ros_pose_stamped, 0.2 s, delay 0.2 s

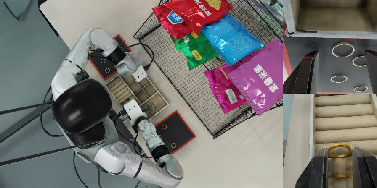R 148 12 32, 5 86 -51, 100 -6 -1, 18. L 244 153 18, -4 38 -93, -100 -6 2, 36. Camera 74 -173 1220, 12 15 -98, 79 -61 0
right_pose: {position: {x: 0.1477, y: 0.0120, z: 0.0319}, orientation: {x: -0.635, y: -0.593, z: -0.357, w: 0.343}}
right_gripper: {position: 0.0184}
left_pose: {position: {x: 0.2443, y: 0.1534, z: 0.0181}, orientation: {x: -0.714, y: 0.672, z: 0.147, w: 0.126}}
left_gripper: {position: 0.0355}

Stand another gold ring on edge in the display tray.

right_pose: {position: {x: 0.1482, y: 0.0135, z: 0.0282}, orientation: {x: -0.637, y: -0.596, z: -0.355, w: 0.337}}
right_gripper: {position: 0.0128}
left_pose: {position: {x: 0.2441, y: 0.1535, z: 0.0158}, orientation: {x: -0.716, y: 0.672, z: 0.145, w: 0.123}}
left_gripper: {position: 0.0290}
